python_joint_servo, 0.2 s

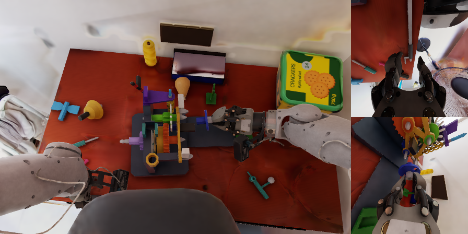R joints 41 -52 -78 -91 -52 14 -57, 451 -141 112, 17 94 -29, 55 15 82, 18. L joints -73 -80 81 -133 -1 -27 -11, 241 221 55, -10 0 -99, -99 5 10, 36. Camera 167 -24 852, 37 0 -93, 0 -100 0
right.servo_j([0.724, -0.901, -1.360, -1.591, -0.904, 0.240, -1.003])
right.gripper.move(0.018)
left.servo_j([-1.277, -1.398, 1.416, -2.328, -0.023, -0.475, -0.200])
left.gripper.move(0.036)

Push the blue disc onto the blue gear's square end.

right.servo_j([0.643, -0.874, -1.329, -1.573, -0.908, 0.335, -1.028])
right.gripper.move(0.000)
left.servo_j([-1.263, -1.394, 1.424, -2.321, -0.024, -0.472, -0.196])
left.gripper.move(0.037)
